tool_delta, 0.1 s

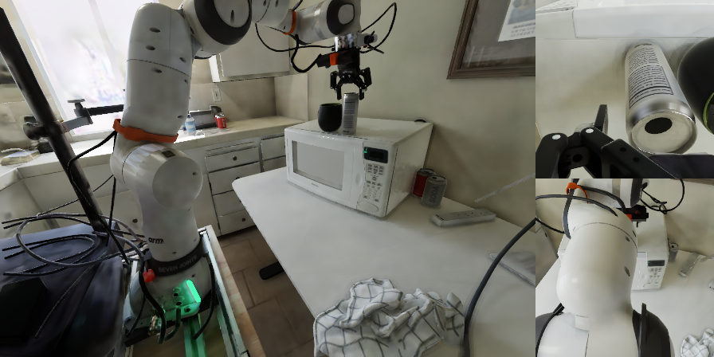R 310 99 864, 19 97 15, -64 0 77, 88. Camera 537, -4 42 91, 100 9 0

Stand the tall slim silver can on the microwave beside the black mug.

R499501478500500500500
